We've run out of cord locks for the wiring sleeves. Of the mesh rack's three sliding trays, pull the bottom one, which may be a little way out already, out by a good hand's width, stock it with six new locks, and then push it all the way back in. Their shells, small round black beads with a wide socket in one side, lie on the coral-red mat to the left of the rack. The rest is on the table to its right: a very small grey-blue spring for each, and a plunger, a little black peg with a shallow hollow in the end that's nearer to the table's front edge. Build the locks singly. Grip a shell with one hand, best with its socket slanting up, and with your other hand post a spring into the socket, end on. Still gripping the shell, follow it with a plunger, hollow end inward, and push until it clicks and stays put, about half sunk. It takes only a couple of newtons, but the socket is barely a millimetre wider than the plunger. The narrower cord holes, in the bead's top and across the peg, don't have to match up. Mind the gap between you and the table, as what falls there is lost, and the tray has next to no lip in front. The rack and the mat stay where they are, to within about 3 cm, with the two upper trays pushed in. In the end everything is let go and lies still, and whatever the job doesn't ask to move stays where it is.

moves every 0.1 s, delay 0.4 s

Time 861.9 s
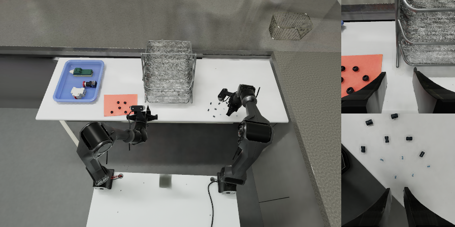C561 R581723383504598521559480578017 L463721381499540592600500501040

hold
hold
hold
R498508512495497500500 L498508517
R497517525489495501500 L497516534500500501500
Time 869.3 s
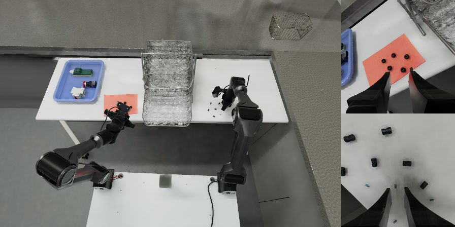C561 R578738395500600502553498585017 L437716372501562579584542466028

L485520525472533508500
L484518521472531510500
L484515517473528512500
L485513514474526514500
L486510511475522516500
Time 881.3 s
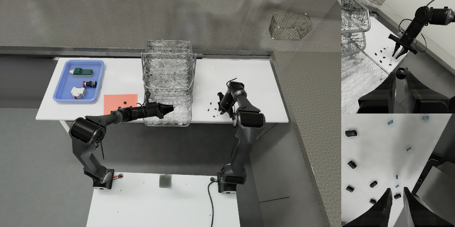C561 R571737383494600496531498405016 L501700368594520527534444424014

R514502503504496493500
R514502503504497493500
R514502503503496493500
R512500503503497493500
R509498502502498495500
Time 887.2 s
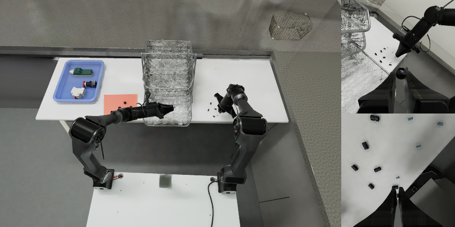C561 R567729381494599508562511422002 L501700368594520527534444424014

R457451507539452494499
R451449507540454495499
R445446508540455496499
R432445508533461507499
R423445507525466517499
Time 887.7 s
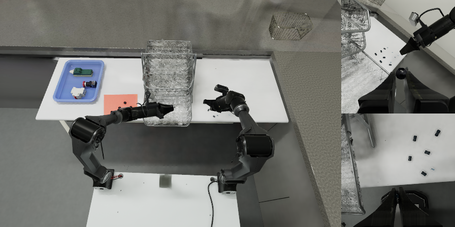C561 R551715378478591534596526493002 L501700368594520527534444424014

R418447507512474529499
R416450506502479536499
R421456505496482538499
R426457504494483538499
R450470499497489528499
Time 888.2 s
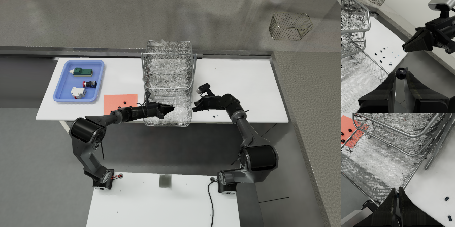C561 R526700377448573545578520559002 L501700368594520527534444424014

R472481494500495519499
R486488493501499512499
R491491493501500510499
R492486497502501509499
R493481501502501509499
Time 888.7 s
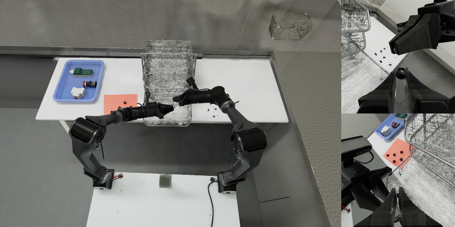C561 R501693378417550526551548572002 L501700368594520527534444424014

R492477503502501509499
R492476503502501509499
R492476502502501509499
R492476502502501509499
R493478502502501508499
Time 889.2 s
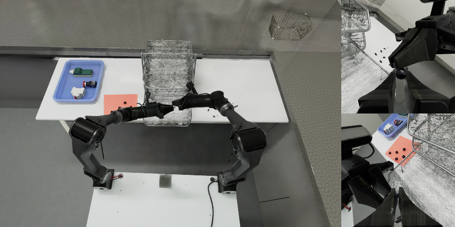C561 R501697375416549524549549572002 L501700368594520527534444424014

R494482501502500506499
R496487500501499504499
R498493499
R499497499
hold
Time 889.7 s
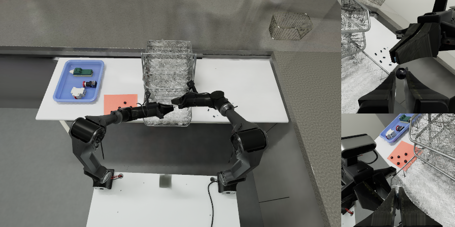C561 R500694376414544526548551572002 L501700368594520527534444424014

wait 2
R501504498
R501507495
R501510493
R501512492
R501512494
R501511495
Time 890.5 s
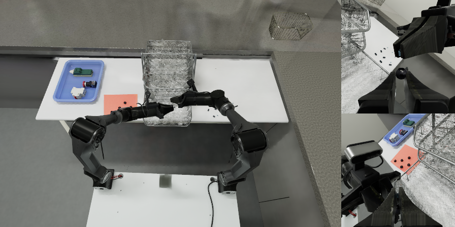C561 R499691376413541526546551573002 L501700368594520527534444424014

R501509497
R501508498
R501507498
R502506499
R502506499
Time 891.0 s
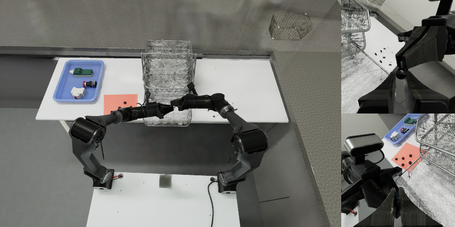C561 R499693373412541526545552573002 L501700368594520527534444424014

R501506499
R501506499
R501505499
R501503500
hold
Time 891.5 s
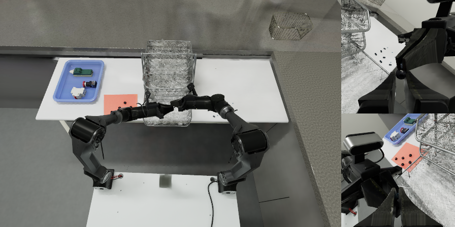C561 R499694373412541526545552573002 L501700368594520527534444424014

hold
hold
R500501500500500500515
R500501500500500500515
R500500500500500500509
hold
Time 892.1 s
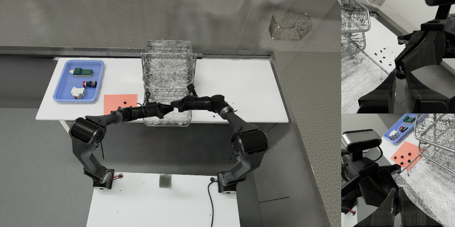C561 R499695373413542526546551572002 L501700368594520527534444424014

hold
hold
R500497502
R500494505
R499487509
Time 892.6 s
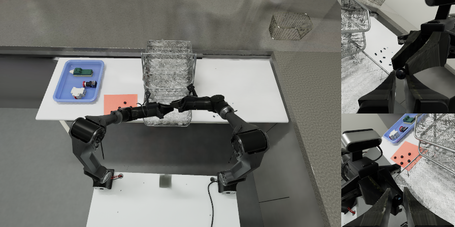C561 R499695373413542526546551573016 L501700368594520527534444424014

R498482512
R522494512502506488500
R547508510505512477500
R566517512508518469500
R574519513510521466500
R578524517509520465500
R582528520509518465500
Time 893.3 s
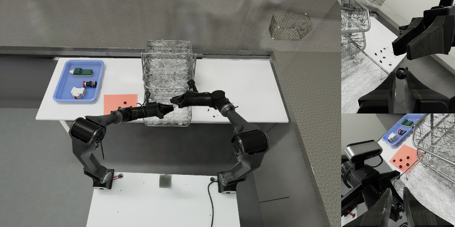C561 R501691376416545529550548572016 L501700368594520527534444424014

R581536526503508464500
R580542530498500463500
R574548533490491464500
R570553533484485465500
R564551531482482468500
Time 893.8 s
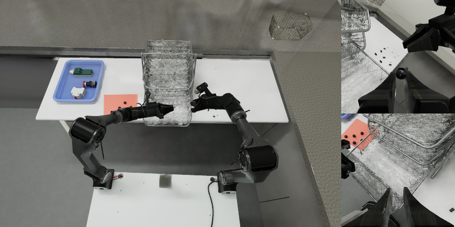C561 R528700377449573546577514563016 L501700368594520527534444424014

R560548528482481470500
R552539524485483475500
R546531520488485478500
R536523515493489483500
R528519511496492486500
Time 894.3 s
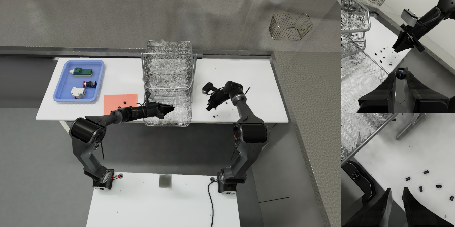C561 R552719386478595520566499575016 L501700368594520527534444424014

R520517509499495490500
R515517508501497492500
R512515507503497493500
R510513508504497493500
R510510507504497493500
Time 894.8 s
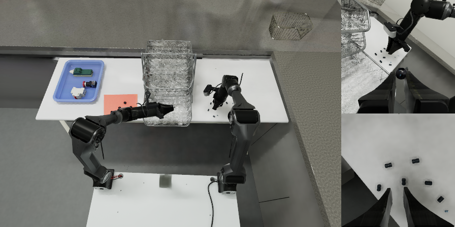C561 R563733392494600501553503585016 L501700368594520527534444424014

R511508506504498494500
R511504506504498494500
R511502506504498494500
R512501506503498494500
R512500506503498494500
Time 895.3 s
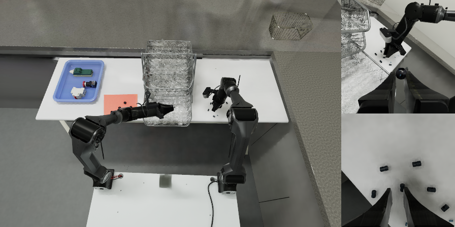C561 R563738392495600499552503585016 L501700368594520527534444424014

R512500506503498494500
R512499506504498494500
R511498506504498494500
R507499504503499496500
R504498501
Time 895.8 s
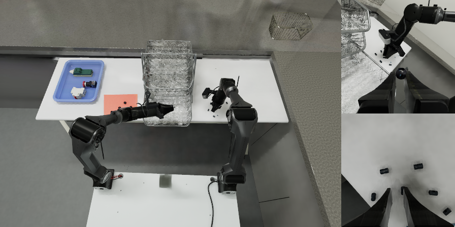C561 R563739392495600499552503585016 L501700368594520527534444424014

R501498500
R500498500
R500497501
R500498501
hold
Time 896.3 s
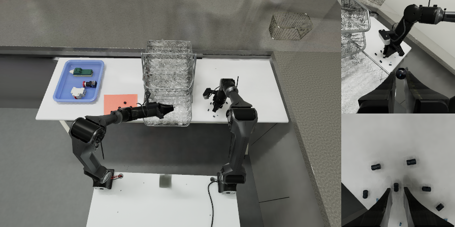C561 R565740393500600502551499586016 L501700368594520527534444424014

hold
hold
hold
R496503501500502500500
R492507502500504500500
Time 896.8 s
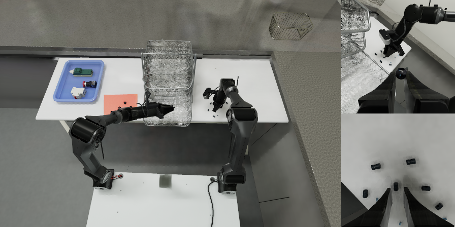C561 R565739393500600502551498586016 L501700368594520527534444424014

R492510502500503500500
R493512502
R497514500
R499514499
R501511499
R501509499
R501507498
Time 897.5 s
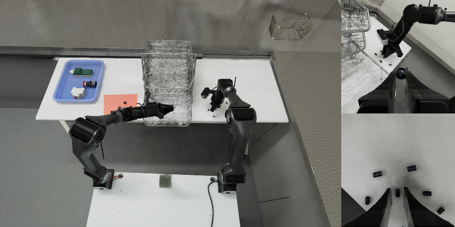C561 R563740394500600504553497585016 L501700368594520527534444424014

R501507498
R501507498
R501506499
R500505499
R500503499
hold
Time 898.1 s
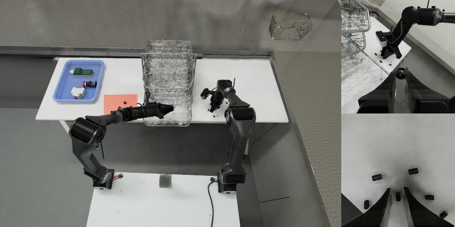C561 R562742394500600503553497585016 L501700368594520527534444424014

hold
hold
R500501500
R500502500
R500502500
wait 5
R500500500
R500500500499500500490
R500501500499500500490
hold
hold
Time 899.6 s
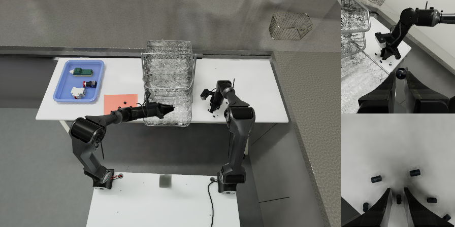C561 R563744394500600502553498585016 L501700368594520527534444424014

hold
hold
R495474497503503503506
R490447494506505507500
R476433486514511515500
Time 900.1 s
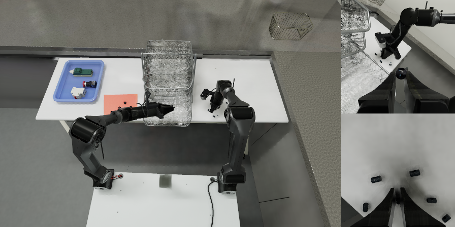C561 R562744394500600502553498585006 L501700368594520527534444424014

R464430480520516522500
R458437477524519526500
R456440481526521527500
R456444485524519526500
R457448488521517525500
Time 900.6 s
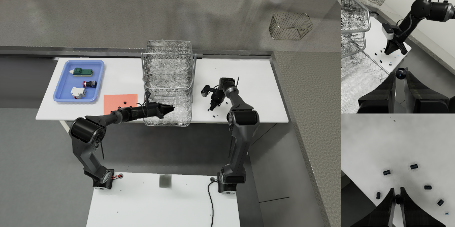C561 R559730391493599510559496581006 L501700368594520527534444424014

R451450490515512526500
R445451492511508528500
R434454495501500530500
R425457497493493532500
R421461499486485531500
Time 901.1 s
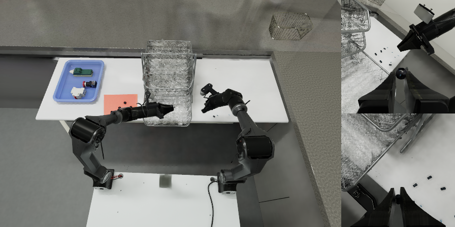C561 R543709381470586542577497563006 L501700368594520527534444424014

R419466499482480530500
R429471498483480526500
R438473496486481523500
R460484492492488517500
R476494488496494512500
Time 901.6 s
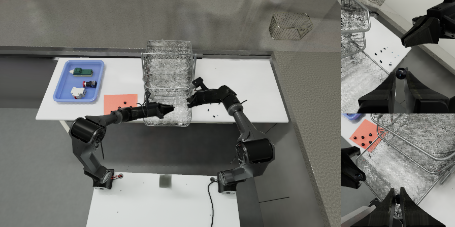C561 R513693379435570530566531569006 L501700368594520527534444424014

R486499487498497509500
R490500489499499508500
R491493493500500507500
R491487497501501507500
R491483497501501508500
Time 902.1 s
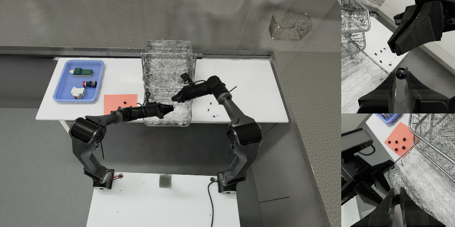C561 R500693377423563511549548573006 L501700368594520527534444424014

R492483497501501508500
R491483498500500508500
R491483498500500508500
R492485498500500507500
R495489498500500505500
